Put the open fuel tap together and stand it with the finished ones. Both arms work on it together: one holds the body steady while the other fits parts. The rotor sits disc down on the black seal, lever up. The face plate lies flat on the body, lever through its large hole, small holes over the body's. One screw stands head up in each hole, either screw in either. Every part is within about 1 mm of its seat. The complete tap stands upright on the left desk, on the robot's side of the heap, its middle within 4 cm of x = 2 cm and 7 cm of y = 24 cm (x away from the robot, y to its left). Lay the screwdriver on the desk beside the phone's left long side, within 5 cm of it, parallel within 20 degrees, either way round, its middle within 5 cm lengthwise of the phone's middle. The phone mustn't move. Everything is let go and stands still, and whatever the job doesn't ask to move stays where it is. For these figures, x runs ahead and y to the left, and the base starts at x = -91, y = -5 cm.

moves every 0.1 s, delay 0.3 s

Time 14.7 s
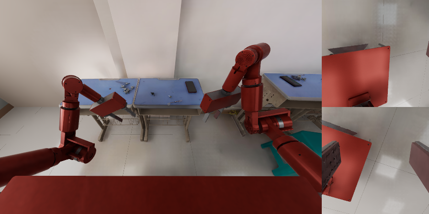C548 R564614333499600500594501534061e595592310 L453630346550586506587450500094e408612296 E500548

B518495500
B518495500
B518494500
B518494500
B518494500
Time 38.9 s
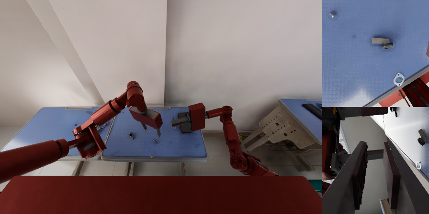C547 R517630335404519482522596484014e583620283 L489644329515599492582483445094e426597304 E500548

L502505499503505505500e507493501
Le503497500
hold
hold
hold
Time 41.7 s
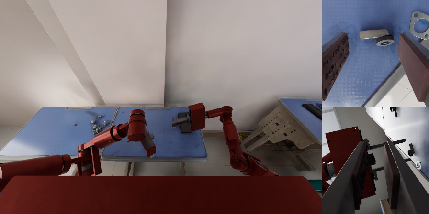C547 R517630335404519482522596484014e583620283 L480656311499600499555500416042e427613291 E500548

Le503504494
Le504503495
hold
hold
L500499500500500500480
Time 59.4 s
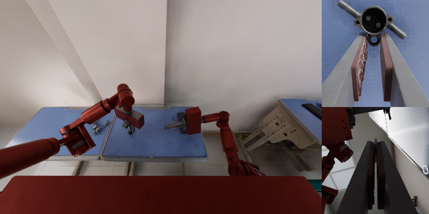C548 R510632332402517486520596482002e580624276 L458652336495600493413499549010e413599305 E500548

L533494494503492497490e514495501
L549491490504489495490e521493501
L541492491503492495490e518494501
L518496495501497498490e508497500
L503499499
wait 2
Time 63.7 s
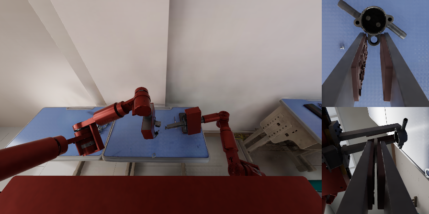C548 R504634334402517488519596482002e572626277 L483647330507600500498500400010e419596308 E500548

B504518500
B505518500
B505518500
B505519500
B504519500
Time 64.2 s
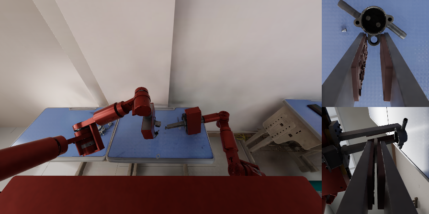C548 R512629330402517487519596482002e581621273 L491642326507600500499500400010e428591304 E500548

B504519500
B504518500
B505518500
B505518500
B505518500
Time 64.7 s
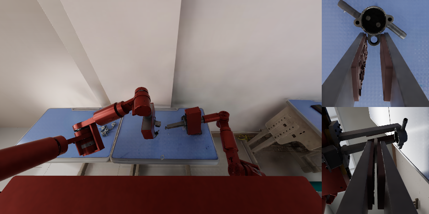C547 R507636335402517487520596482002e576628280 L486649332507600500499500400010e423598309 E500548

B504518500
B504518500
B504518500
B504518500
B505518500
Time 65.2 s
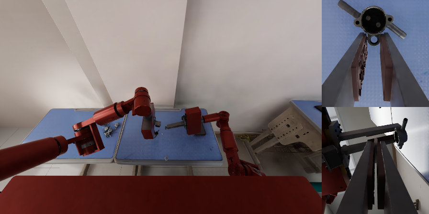C548 R507631332402517487519596482002e576624276 L486645328507600500499500400010e423594306 E500548

B505519500
B505519500
B504519500
B504518500
B504518500
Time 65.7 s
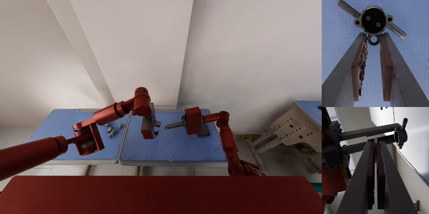C548 R508631333402517487519596482002e577624276 L487644329507600500498500400010e424594307 E500548

B504518500
B505518500
B505518500
B505518500
B504518500
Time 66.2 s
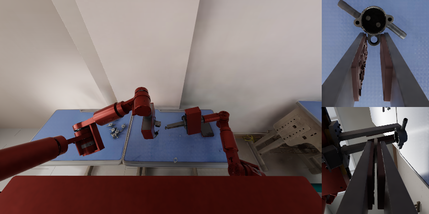C548 R507632331402517487519596482002e576624275 L487645328507600500498500400010e423594306 E500548

B504518500
B504519500
B504519500
B505519500
B504513500
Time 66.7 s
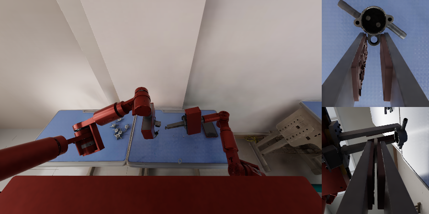C548 R507634333402517488519596482002e576626276 L486647330507600500498500400010e423596308 E500548

B503508500
hold
hold
hold
hold
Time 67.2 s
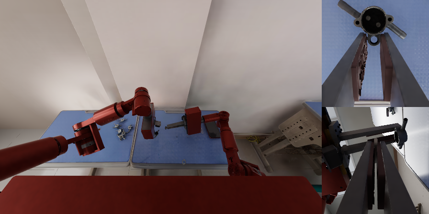C548 R510632331402517487520596482002e579624275 L489645328507600500499500400010e426594306 E500548

R500500500480504498500
R500500500460507495500
R499499500456508494500
R499499500456508494500
R500499500456508494500
R500499500456508494500
R500499499456508494500e500500499
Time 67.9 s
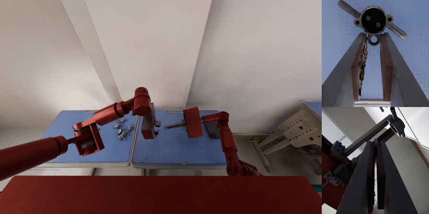C548 R510633331402517487521570432002e577624275 L489645328507600500499500400010e426594306 E500548

R500499499456508494500e501500499
R500500500476504497500
R500500500495501500500
hold
hold
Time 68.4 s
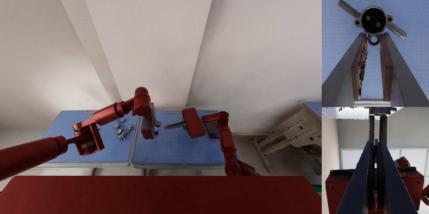C548 R509632331402518487512496401002e575623275 L489645328507600500499500400010e426594306 E500548

hold
R498499500500500498500e500499501
R494498499500498495500e499497504
R490497497500496491500e499494509
R487497496500495486500e500493512
R485497495501495482500e500491515
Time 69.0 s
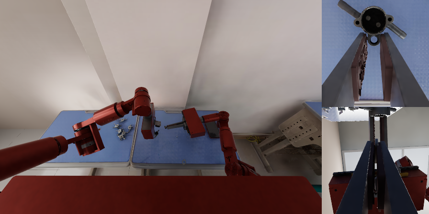C548 R509632330403520486513495401002e575622277 L489645328507600500499500400010e426594306 E500548

R485498495502495480500e500489516
R486501495504497478500e500488518
R489503496505499476500e501487517
R492504496506500476500e501486518
R495506498507501478500e502486518
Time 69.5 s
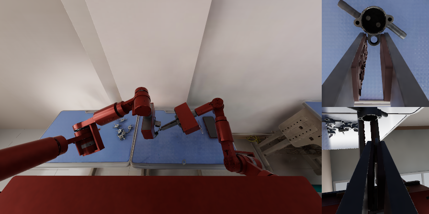C548 R501631327416551479519491402002e575618284 L489645328507600500499500400010e426594306 E500548

R498507500508503480500e502487516
R500507501508504482500e502488514
R501506502507503486500e502489512
R502504502505502490500e501491509
R502502501503502494500e501495505
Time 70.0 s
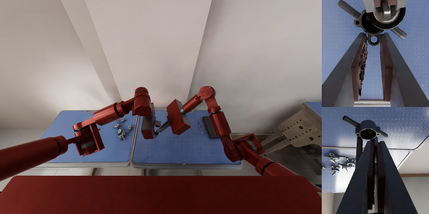C548 R498635326442581490512496401002e576612291 L489645328507600500499500400010e426594306 E500548

Re501498502
hold
hold
hold
hold
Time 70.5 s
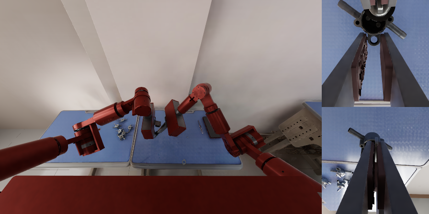C548 R499637327450587495509500400002e576609295 L489645328507600500499500400010e426594306 E500548

R498500501
R496501501
R496501501
R496501501
R497501500
R497501500
R497502501
R497502501
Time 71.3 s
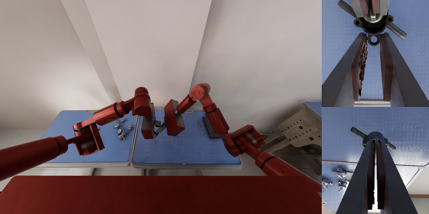C548 R498637327451587496509500400002e576609295 L489645328507600500499500400010e426594306 E500548

R498501500
R499502500
R501503500
R501503500
R501504500
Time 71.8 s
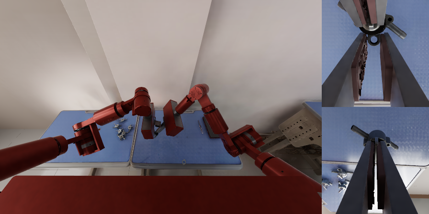C548 R497638328451587496509500400002e575609294 L489645328507600500499500400010e426594306 E500548

R500502500
hold
hold
hold
R499499499
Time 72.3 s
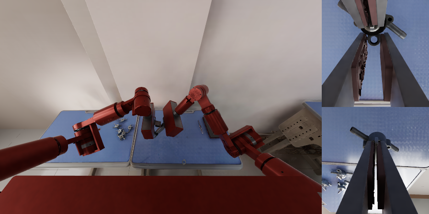C548 R496639328450587496509500400002e575610294 L489645328507600500499500400010e426594306 E500548

R498499498
R498499498
R500501500
R501502501
R501502501
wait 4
R502499499
R503500498
R502500499
R500501500
R500502501
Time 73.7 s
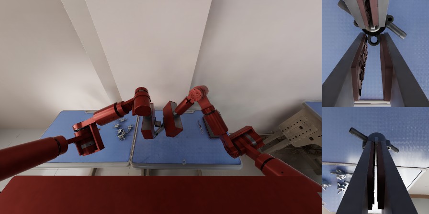C548 R497640327450587496509501400002e575610294 L489645328507600500499500400010e426594306 E500548

R500503501
hold
hold
hold
hold
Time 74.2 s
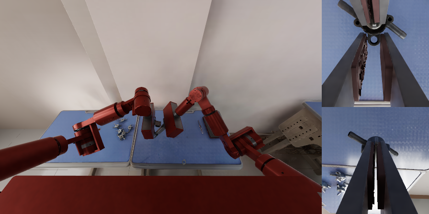C548 R497641327450587496509500400002e576611293 L489645328507600500499500400010e426594306 E500548

hold
hold
R500500500500499500514
R500500500500499500510
hold
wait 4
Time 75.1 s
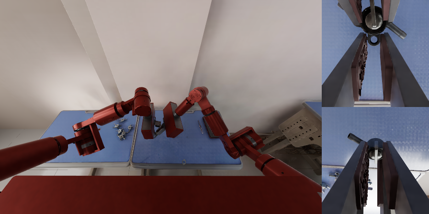C548 R497641327450587495510500400012e576611293 L489645328507600500499500400010e425594306 E500548

R503494500500500500504
R505488501
R504491501
R505492501501500500512
R508492500500500500512
R510492501500500500521
R510492501500500500517
R506495501500500500506
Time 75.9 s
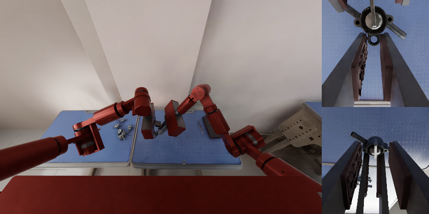C548 R500637327451587496510501401027e577610295 L489645328507600500499500400010e425594306 E500548

R502498500
hold
hold
hold
R504502494499501497500e498501498
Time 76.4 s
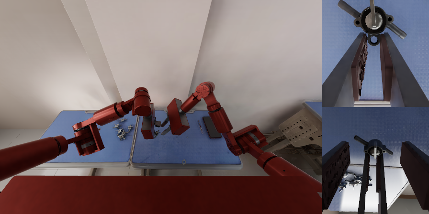C548 R502636328451587496510501401044e578610295 L489645328507600500499500400010e425594306 E500548

R515506479498503491500e494505493
R528509465498507484500e490509488
R536508460498510481500e487510485
R534504464498511483500e487509485
R523501476499508490500e491506490
R509500491500503497500e497502496
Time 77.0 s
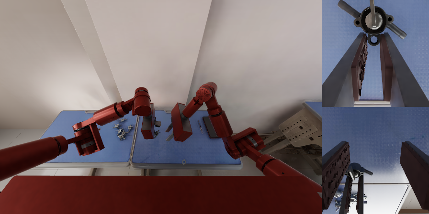C548 R514638316469595497499497400044e576612292 L489645328507600500499500400010e425594306 E500548

R502500498
hold
hold
hold
R510512490500505495500e500508490
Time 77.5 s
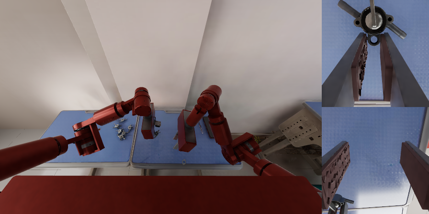C548 R519639310477597498493497400044e573615287 L489645328507600500499500400010e425594306 E500548

R533536467499516486500e503526467
R548547446499523481500e505537449
R539535451499519485500e505529454
R517514477499508494500e502512478
R504502495
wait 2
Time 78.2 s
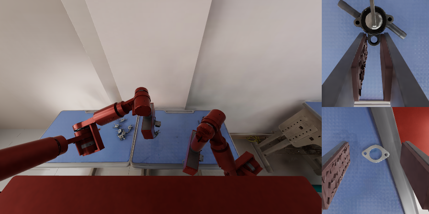C548 R535654291499600500465500406044e574626272 L489645328507600500499500400010e426594306 E500548

hold
R496503501500501500500
R493507502
R493508503500502500500
R494508503e490503486
R497507503500502500500e490503484
R499507502
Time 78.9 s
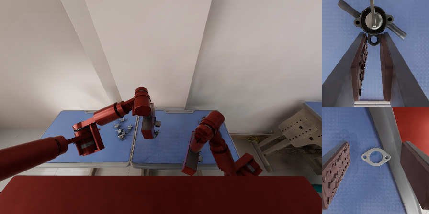C548 R534656293499600500463500407044e574627270 L489645328507600500499500400010e426594306 E500548

R500507501500501500495
R500507500500500500495
R499503500
R501502500e497501495
Re496500496
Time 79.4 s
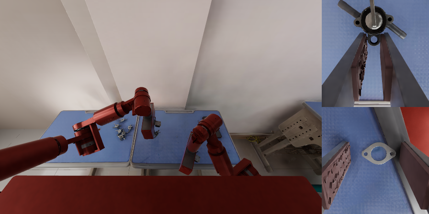C548 R532659294499600501461500408042e572628266 L489645328507600500499500400010e426594306 E500548

hold
R500501500500500500485
R500501500500500500485
R501500500500500499492
R500498500
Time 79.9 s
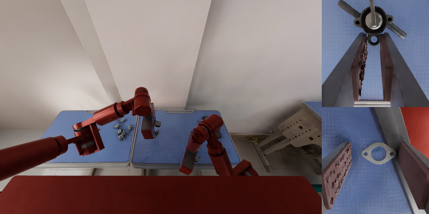C548 R532659294499600500461500408033e571628265 L489645328507600500499500400010e426594306 E500548

hold
hold
R500494500500500500507
R499488500
R499490500
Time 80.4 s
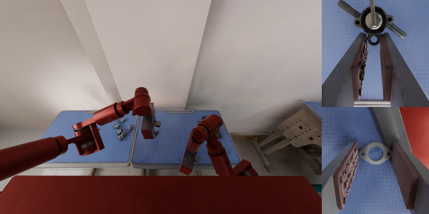C548 R532659294499600500461500408029e571628265 L489645328507600500499500400010e425594306 E500548

R499491500
R499489500
R499488500
R500488500
R500493500
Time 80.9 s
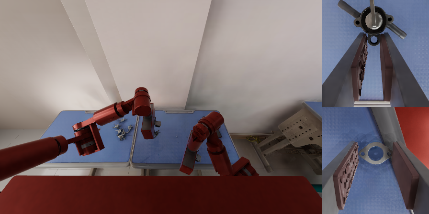C548 R533655293500600500461500408029e569626267 L489645328507600500499500400010e425594306 E500548

R499498500e496499497
Re496500496
hold
hold
hold
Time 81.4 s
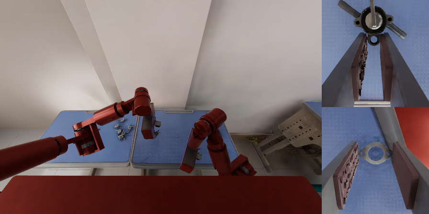C548 R532651294500600500461500408029e567625269 L489645328507600500499500400010e425594306 E500548

R499498503500498503500
R497497506500497506500
R496495509500497508500
R495493510500497508500
R494494511500497507500
R494495511500496507500
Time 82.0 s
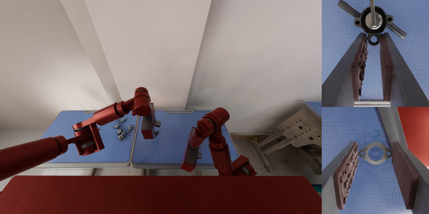C548 R531650295494600500464498407029e568625269 L489645328507600500499500400010e425594306 E500548

R494495511500496507500e511499509
R494495510500497508500e513499510
R494496511501497508500
R494496511501497507500
R494496511501497507500
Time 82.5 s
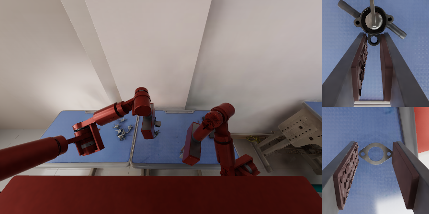C548 R528647300480598499471493405029e570624272 L489645328507600500499500400010e426594306 E500548

R493496511501497507500e513499508
R493497511500497507500e515499508
R494497512501496507500
R494498511501497508500
R493498509501497508500
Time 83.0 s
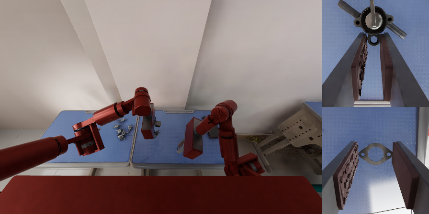C548 R524645307466594498478491403029e575624275 L489645328507600500499500400010e426594306 E500548

R493498510501497507500
R493498510501497507500e511500503
R493497511501497507500e512500503
R494498511501497507500
R492497511502498508500
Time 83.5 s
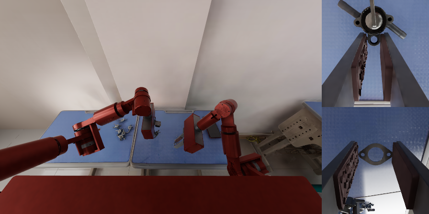C548 R520644312453588498486490402029e579625276 L489645328507600500499500400010e426594306 E500548

R492498510502498508500
R493498510501497507500
R493498510501497507500
R492498510502498507500
R492498510502498507500
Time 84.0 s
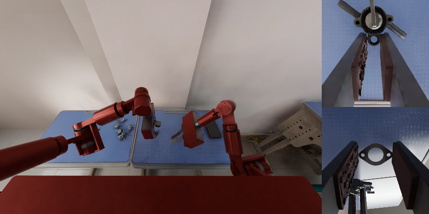C548 R516643318442581498492491401029e582625276 L489645328507600500499500400010e426594306 E500548

R495499506501498505500e506500502
R495499505501499504500
R494499506501499505500
R495498506501498505500
R495498505501498504500
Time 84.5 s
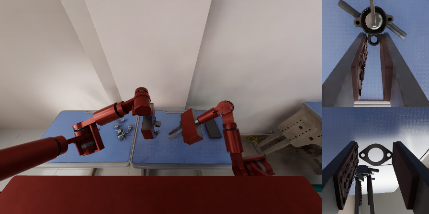C548 R513642322433574498496494400029e584625276 L489645328507600500499500400010e426594306 E500548

R494498504501499503500
R494499504501499503500
R495499504501499503500
R497499502
R497499502501500502500
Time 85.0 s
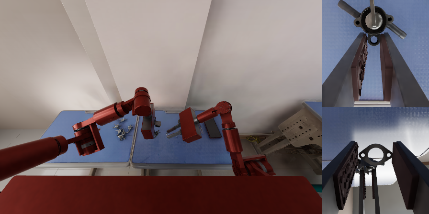C548 R510641325428569497500495400029e584626276 L489645328507600500499500400010e426594306 E500548

R496499502501499503500
R496500502501499503500
R496500502501499503500
R496500502
R496499502500500502500
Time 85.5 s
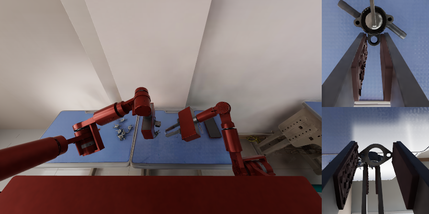C548 R508640326425566497501497400029e584626276 L489645328507600500499500400010e426594306 E500548

R496499502501499503500
R496500502e505501500
R496500501500500502500e504501500
R496500500501499503500
R496500501501499503500
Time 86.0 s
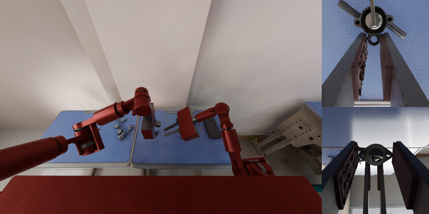C548 R506640327422563497503498400029e584626276 L489645328507600500499500400010e426594306 E500548

R496500501
R497500501500500501500
R499500500
hold
hold
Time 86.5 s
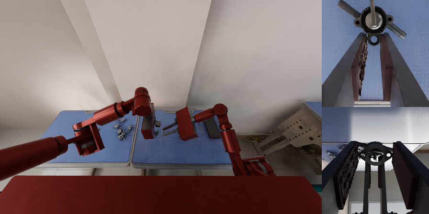C548 R504640328420560497503499400029e584626275 L489645328507600500499500400010e426594306 E500548

hold
R498500500
R497501499
R496501499
R496500500
R496499500
R496499500
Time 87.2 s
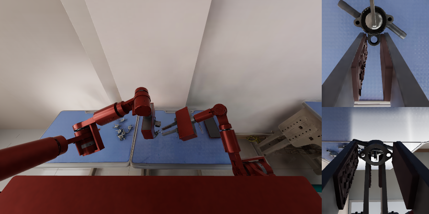C548 R503640328419559497503499400029e584626275 L489645328507600500499500400010e426594306 E500548

R497499500
R497500500501499500500
R496500500
R496500500
R497501500e505500501
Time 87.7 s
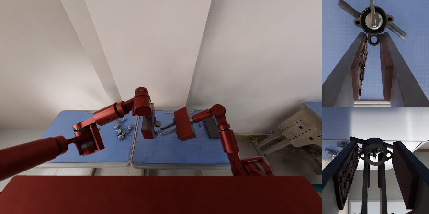C548 R501640327419559497504499400029e583626275 L489645328507600500499500400010e425594306 E500548

R499500500e505500501
hold
hold
hold
hold
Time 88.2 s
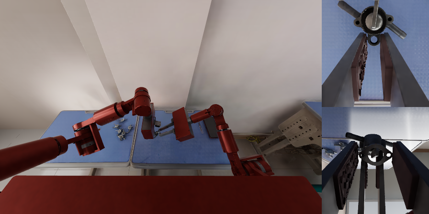C548 R499640327419559496505500400029e583626275 L489645328507600500499500400010e426594306 E500548

R501502500
R502503499
R501502499
R501503500
R502504500
R501502500
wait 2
